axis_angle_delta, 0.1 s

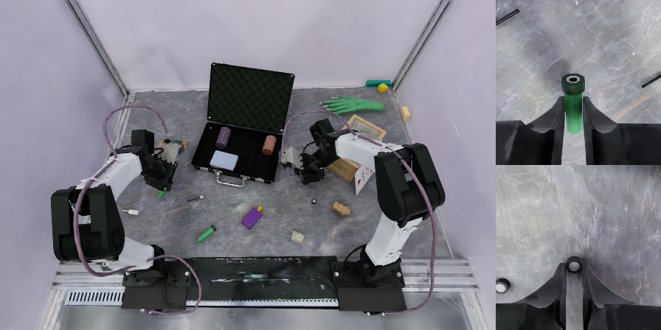R 308 -152 20, -1 49 -87, 100 -1 -1, 15. L 275 317 41, 29 -15 -95, -45 -89 0, 16. Camera -112 15 859, 49 3 -87, 1 -100 -3

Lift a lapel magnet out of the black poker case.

right position: -0.3 -0.2 -0.1; rotation: 0.27 0.04 0.96 0.7; gripper: 0.0
left position: 0.0 0.0 0.0; rotation: 0.89 0.28 0.36 0.1; gripper: 0.0
